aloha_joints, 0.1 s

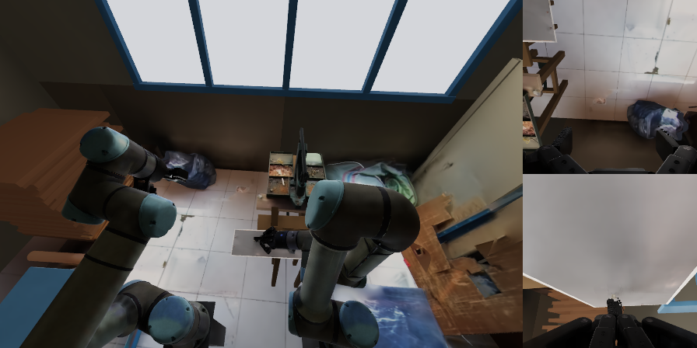R joints 80 -69 159 -191 -31 -78, 324 36 686, 22 84 -50, -97 26 1, 1. L joints 72 -125 112 -104 -83 -15, 380 331 1048, 47 -1 -88, 2 100 -1, 87. Camera -73 4 1574, 68 2 -74, 2 -100 0
[1.253, -2.190, 1.949, -1.814, -1.445, -0.259, 0.99, 1.403, -1.197, 2.781, -3.332, -0.534, -1.361, 0.01]

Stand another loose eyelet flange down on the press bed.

[1.253, -2.190, 1.949, -1.814, -1.445, -0.259, 0.99, 1.488, -1.352, 2.736, -3.198, -0.681, -1.262, 0.18]
